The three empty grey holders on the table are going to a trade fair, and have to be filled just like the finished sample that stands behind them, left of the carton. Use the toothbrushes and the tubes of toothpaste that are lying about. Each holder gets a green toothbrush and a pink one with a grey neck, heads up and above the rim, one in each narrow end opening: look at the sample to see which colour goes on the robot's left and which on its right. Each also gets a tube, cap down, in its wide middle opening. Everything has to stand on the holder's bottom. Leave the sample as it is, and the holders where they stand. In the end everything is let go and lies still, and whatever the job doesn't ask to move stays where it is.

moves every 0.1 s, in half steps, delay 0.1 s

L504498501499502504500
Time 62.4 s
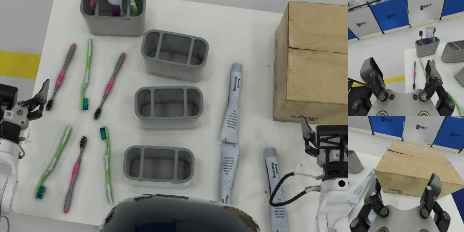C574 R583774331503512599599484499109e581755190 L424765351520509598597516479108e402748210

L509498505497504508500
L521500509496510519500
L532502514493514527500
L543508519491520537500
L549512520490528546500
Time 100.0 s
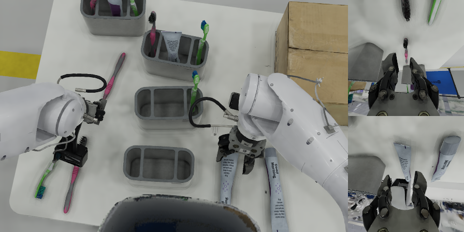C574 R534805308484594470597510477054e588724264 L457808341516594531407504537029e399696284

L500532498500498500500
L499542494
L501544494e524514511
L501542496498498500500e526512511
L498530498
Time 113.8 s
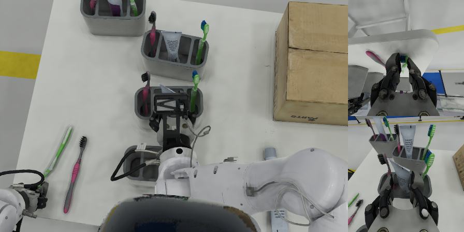C574 R499785343492534594600507506042e558704279 L424821294514594532405504530015e372720220

hold
R501500496 L500496500
R501498494 L500490500
R501490490 L509468507
R502484486 L518450512
R500474482 L537428524508510503490
R497468478 L552416532515520508490
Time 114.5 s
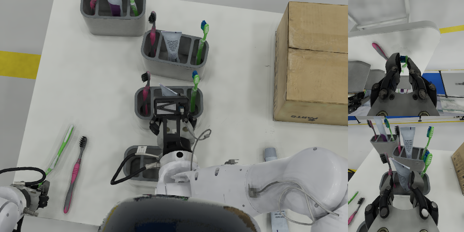C574 R499782339492534594600507506042e559702280 L428813295513594532405502532015e371718222

R495454478 L563418536526536511490
R495448476e505458505 L567426532532546514490
R493436479e505446505 L562436524534548516490e497494510
R489424479 L561440520536550514490e499494506
R492420485490498503500 L556448515536548514490
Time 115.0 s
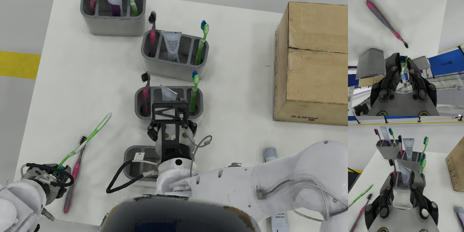C574 R498768333493534594600507506042e562691280 L443795304517583552426476562015e370715226

R497420488483498506500 L552452516538546513490
R501420496481498508500e523394487 L550456514538546511490
R504430498479498511500e520390479 L548458512538546513490
R507434505481498508500 L546462510540544513490
R509442507481498508500 L545462508540544511490
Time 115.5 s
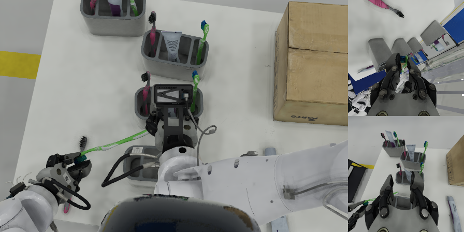C574 R499752331488551585599515505042e569671277 L455783308534563570460442571015e369713228

R513450506481496510500 L543466507540542513490
R515454508483496510500e534436463 L539468509542540513490
R519456510485496510500e531440462 L539470509540540513490
R522456511487494510500 L537470509542540515490
R532460516489492509500 L537468509544540515490
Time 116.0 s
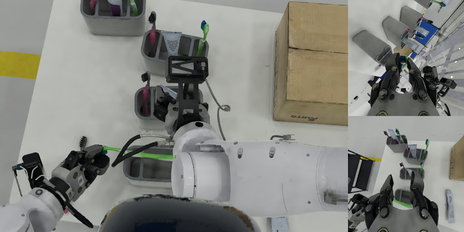C574 R502742333479563574597525507042e579657268 L467773310556540573495414551015e369712229

R538460517493488509500 L537470509544540513490
R549466520503486508500 L537470509544538513490
R555470523509482507500 L536472512544536513490
R557486519514482502500 L537470509544536513490
R557490521520484499500 L537470509546536514490
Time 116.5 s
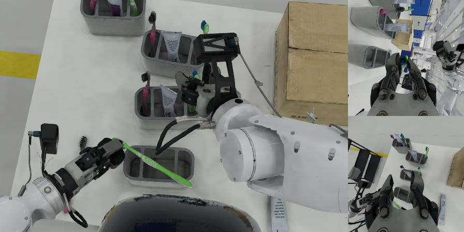C574 R512734338463558572593530524042e593653259 L478765312577520560518402510015e371715232

R552500514522484497500e545516476 L537470509548538516490e516526514
R552504514524484495500e542520481 L536470512548536516490e516528516
R546512512522484495500 L534468514546534514490
R546514512523486493500 L536468512546534516490
R544516513521488493500 L537470509548534516490
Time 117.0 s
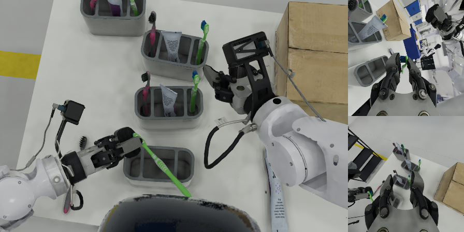C574 R523733342453543577588518544042e601657254 L488758312592512537527413460015e374720238

R540520511517490494500 L537470507548534516490
R538520511515492494500 L537470507549534518490
R534522510514494496500e516524500 L537470507549534520490
R529524508508496497500e514524500 L539470507547534522490
R523524505 L541470507547532522490
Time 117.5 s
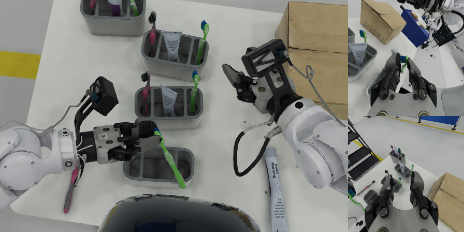C574 R531738344448534578585507553042e604661254 L498752312597519512521444420015e380724248

R515516504 L541472505547530520490
R508514501 L538476501543530521490
R504508499 L534480502535524518490
R502504500 L533484502528518513490
L524498501515510506490e524512517
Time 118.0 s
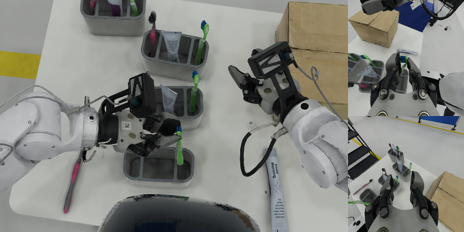C574 R533740345448534578585507553042e605663254 L507747311594535498506478403015e386725258

L518508500506504503490
L508508501
hold
hold
hold
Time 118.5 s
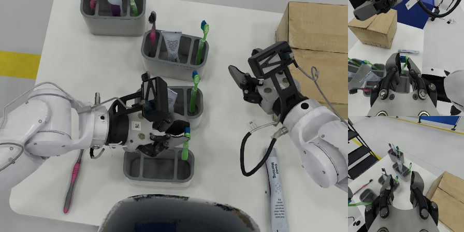C574 R533740345448534578585507553042e605663254 L509748311593536497504481402015e389727259

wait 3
L502516498
L501532496498500498490
L501558494
L498576498
L498584498496500499490
L498584498
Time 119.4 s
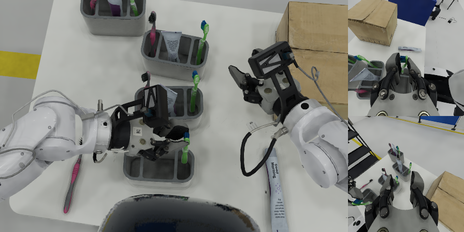C574 R533740345448534578585507553042e605663254 L509763311594535497504481402015e392731257

L500576498
L500566498
L500548498
L499534496
L502518498500500498516
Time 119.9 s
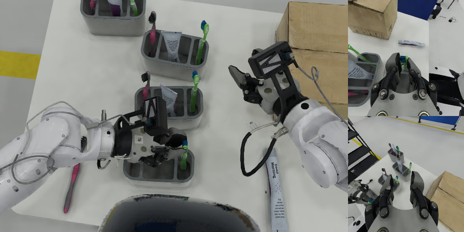C574 R533740345448534578585507553042e605663254 L509777311594535497504480402015e395736255

L502510498500500498516
L502502498500500498513e495490509
Le493490509
hold
hold
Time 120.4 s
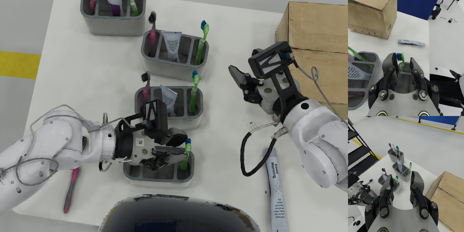C574 R533740345448534578585507553042e605663254 L509779311594534497504480402030e395735256

hold
hold
L490492501
L484486502
L472464502
L462444501
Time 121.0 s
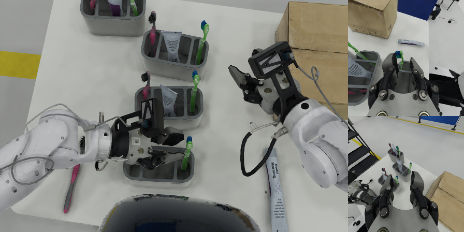C574 R533740345448534578585507553042e605663254 L506776311594534497504479402030e393733256

L481440496521510503500
L507446489537520507500
L534462482548528512500e504480530
L542482483552528516500e512484535
L552496477553528520500
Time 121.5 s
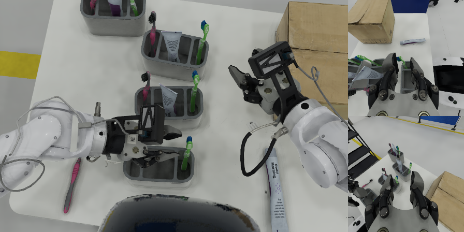C574 R533740345448534578585507553042e605663254 L508766308589545494488511401030e391728259

L557502475551526524500
L561508472550526526509
L563514470550526528509
L564520468550524530515e553494550
L566522465550524532510e563492552
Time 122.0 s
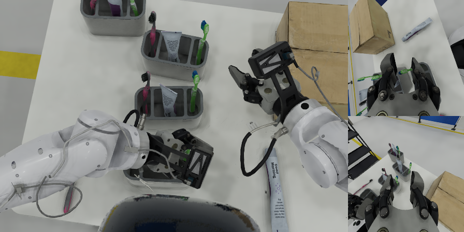C574 R533740345448534578585507553042e605663254 L521771303573568503460547421042e402729268

L568528465549524534513
L574532462547524534508
L577540458545528535506
L577546458543528535500e621482545
L581554457540530533500e630472540
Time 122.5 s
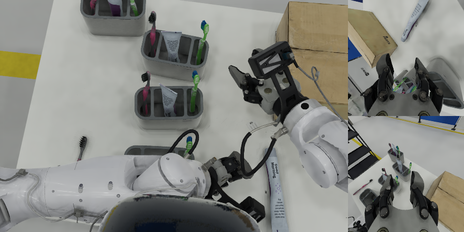C574 R533740345448534578585507553042e605663254 L539781295551583522430555455055e425728278

L582560461543534535500
L580568462536534530500
L579572458529532525500e630472494
L562568468520524518500e605472489
L550556480516518512500
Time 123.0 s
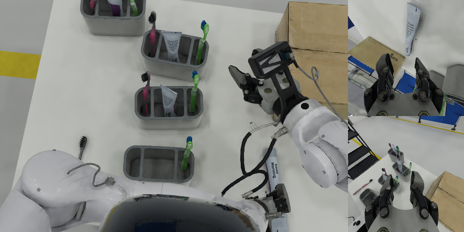C574 R533740345448534578585507553042e605663254 L558798285540585534411545493055e454724280

L527542491509508505500
L515530490
L503518496
L502506498e508492501
Le506490503
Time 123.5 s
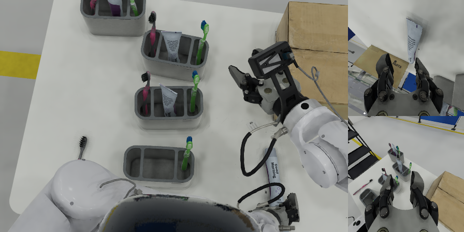C574 R533740345448534578585507553042e605663254 L562805283539585536410543497055e463723278

hold
hold
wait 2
L500510498
L500520498
L501536496
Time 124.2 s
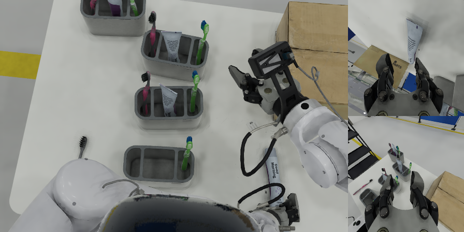C574 R533740345448534578585507553042e605663254 L562806284539584537410543497055e464723277

L501546496
L499546496
L499544496
L499534496
L498526496
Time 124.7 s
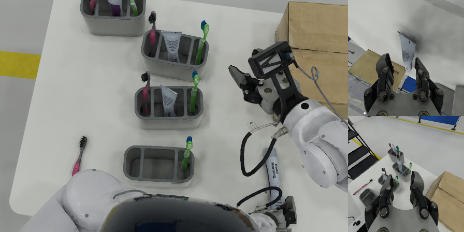C574 R533740345448534578585507553042e605663254 L562816283539585536410543497055e466726274

L500516498
L500510498
L504510498500500500460e498516488
L506512497500500502460e500518484
L501510496496498501460
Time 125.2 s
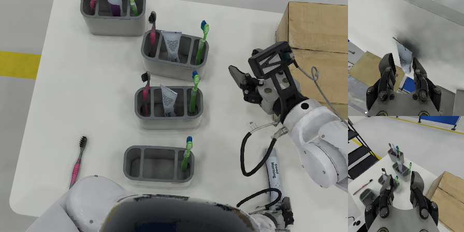C574 R533740345448534578585507553042e605663254 L563819283539584537409542498025e467728272

L502504498498500500475
L498502498498500500477
L498502498500500500477
L498502498500500500477
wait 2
L498492498
L498484496
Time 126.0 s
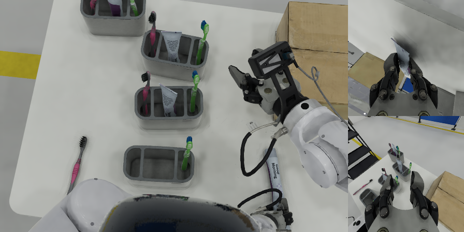C574 R533740345448534578585507553042e605663254 L563819283539585536409542498023e466729272

L491462493
L487442492
L475420481492498497490
L464406470483494494490
L454398472468488490490
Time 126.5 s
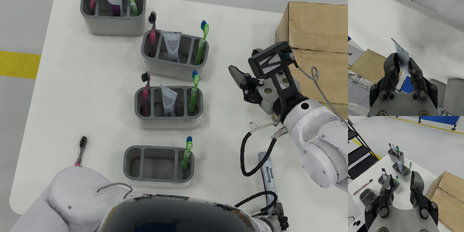C574 R533740345448534578585507553042e605663254 L556805278537587532409542492023e456727277

L446400473456484487490
L446404485452478484490e407462542
L446412489451476482490e406454538
L446420503455474481490
L446426503451472480490
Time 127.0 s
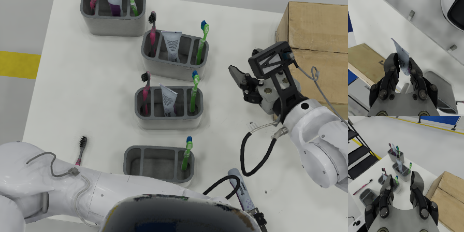C574 R533740345448534578585507553042e605663254 L541784271546589499420541457023e432722284

L448432505451468478490
L447438509453466478490e393486481
L445442513457464477490e393486469
L442444521461464477490
L442448523461460475490
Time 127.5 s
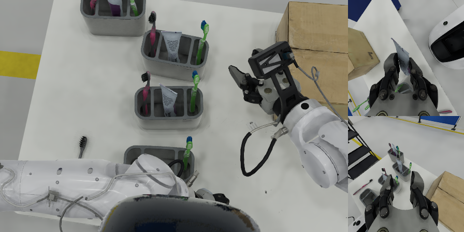C574 R533740345448534578585507553042e605663254 L528768272566572480446528421023e405719277

L439452530462456475490
L436456538468454474490
L435458546472454473490
L431464559478452473490
L428468570485450474490
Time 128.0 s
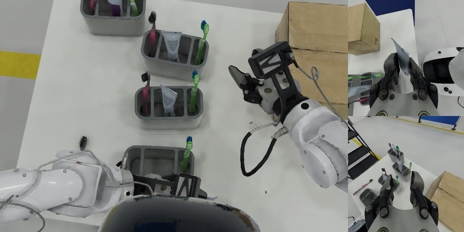C574 R533740345448534578585507553042e605663254 L512756283588548495489510401023e383714261

L429478580491454479490
L434486587496460482490
L448498581498472488490
L459508572501482496490e494504485
L478510547502492498490e501512494
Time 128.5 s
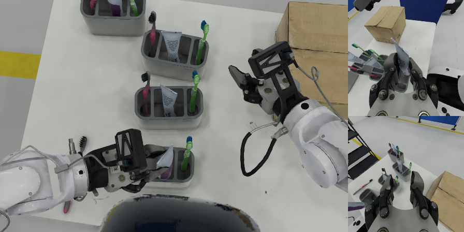C574 R533740345448534578585507553042e605663254 L497754303591536521520506402023e373708251

L490510530
L498506512
L501500508
L502496504
L502496502
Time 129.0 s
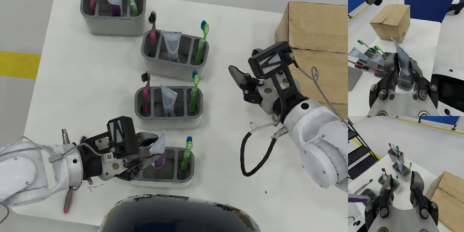C574 R533740345448534578585507553042e605663254 L496755307591535522521506402023e374711250

L502496502
L501496504
L500496502
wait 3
L502516498
L501532496
L499562496
L498580498
L498590496494498501490
L498590496494498499490
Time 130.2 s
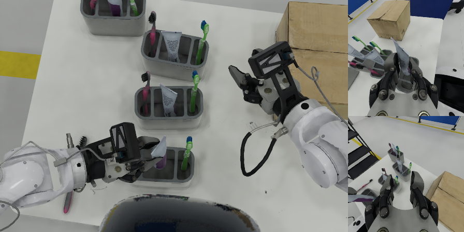C574 R533740345448534578585507553042e605663254 L496769307591534522521506402023e376716251

L499580496
L498572496
L499554496
L499542496
L499524496498500500518
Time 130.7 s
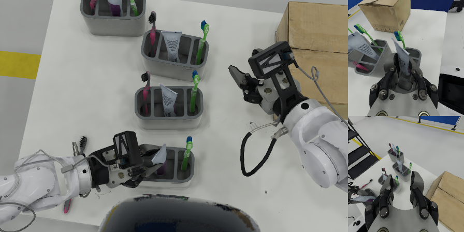C574 R533740345448534578585507553042e605663254 L496783307591534522522505403023e380722251

L499514496498500500518
L500506498500500500515
L499506496
L499506496
L499506496
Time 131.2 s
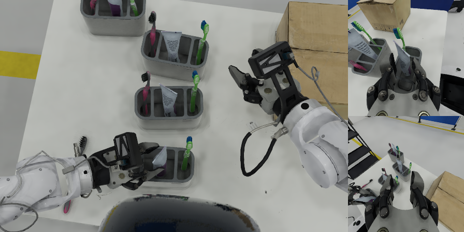C574 R533740345448534578585507553042e605663254 L496785307592533522522505403040e381723251

L498504498
hold
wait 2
L492494497
L483486496
L465466494
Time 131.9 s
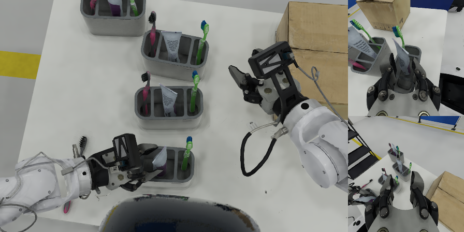C574 R533740345448534578585507553042e605663254 L494784306591534522522505403040e379721250

L449450494
L438450502480500504500
L435456508459500507500
L446466519453500512500
L455482524452500518500
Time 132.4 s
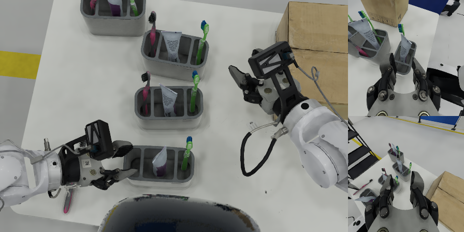C574 R533740345448534578585507553042e605663254 L480776305589543511522479405040e373710249

L463492525457500526500
L465496527463500529500
L471500526466500533500
L469506526467500539500
L469510528471496544494
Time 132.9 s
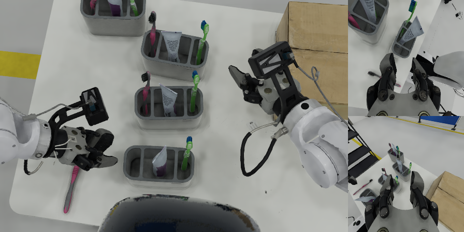C574 R533740345448534578585507553042e605663254 L470778309572568490534452419040e376707257

L468516530474492550494
L467522528477488553493e543514553
L469524528481484555500e549512554
L473528528486476552500
L471532528491472554500
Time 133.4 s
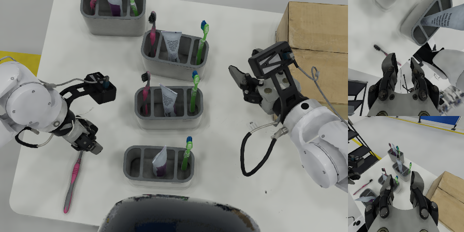C574 R533740345448534578585507553042e605663254 L459786315534592480568462437032e387709269

L469536524492468551500
L471540524496464549500
L471546522499460542500e545490539
L472550520503458538500e545490535
L469552522504466530500
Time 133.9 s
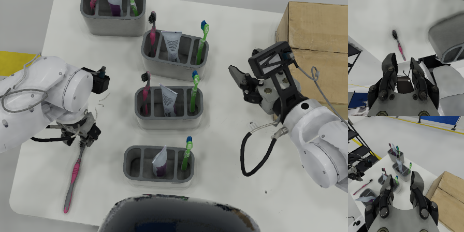C574 R533740345448534578585507553042e605663254 L450798320499598482595495469032e398710279

L476556519503474520500
L485546510501486510500
L494534501
L500516500e507494507
L500506500e503488508
